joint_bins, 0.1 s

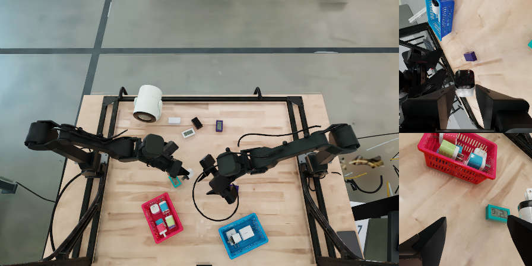R joints 9 98 62 -5 -8 -35, -94 -1 139, -25 72 -65, 73 58 36, 53. L joints 0 79 36 10 13 -64, -42 73 140, -22 -82 -52, 43 40 -81, 28. Camera -292 21 1027, 43 0 -91, 0 -100 0

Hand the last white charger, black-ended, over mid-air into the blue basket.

120 125 123 139 124 116 171 128 128 128 128 128 128 0
